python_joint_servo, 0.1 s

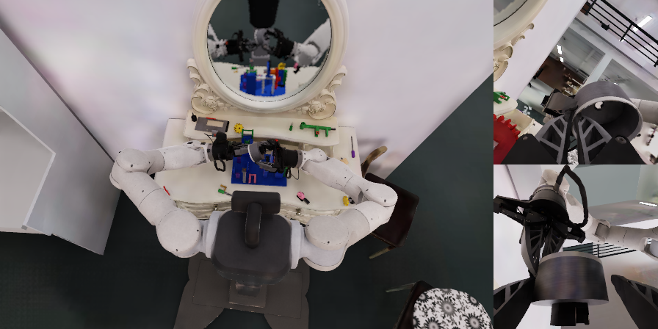R joints -29 -38 0 -90 -87 27 -66, 364 -7 277, -9 94 33, -98 -14 13, 82. L joints -4 -42 44 -91 -125 -19 -67, 396 14 252, 4 -97 22, -83 9 56, 2. Camera -199 12 1242, 47 2 -88, 6 -100 1
right.servo_j([-0.503, -0.657, -0.004, -1.562, -1.525, 0.478, -1.149])
right.gripper.move(0.082)
left.servo_j([-0.071, -0.725, 0.768, -1.596, -2.173, -0.326, -1.163])
left.gripper.move(0.002)

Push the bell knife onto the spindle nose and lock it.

right.servo_j([-0.504, -0.656, -0.005, -1.558, -1.526, 0.480, -1.144])
left.gripper.move(0.000)
